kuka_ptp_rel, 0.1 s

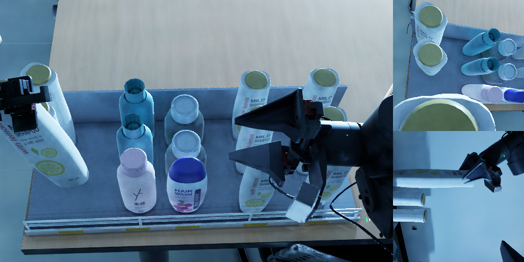R joints 7 86 59 36 -80 -84, 329 -85 324, 4 100 1, -1 -1 100, 85. L joints -15 94 122 -81 2 -21, 357 207 344, 55 -19 -81, 3 -97 25, 49. Camera 5 1 872, 52 -4 -85, -1 -100 4

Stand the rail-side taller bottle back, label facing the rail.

R: PTP_REL {A1 0.00, A2 0.01, A3 0.00, A4 -0.06, A5 -0.02, A6 0.00}
R: GRIP(84.7)
L: PTP_REL {A1 -1.41, A2 -1.15, A3 -4.87, A4 3.03, A5 -2.74, A6 -0.15}
L: GRIP(7.9)
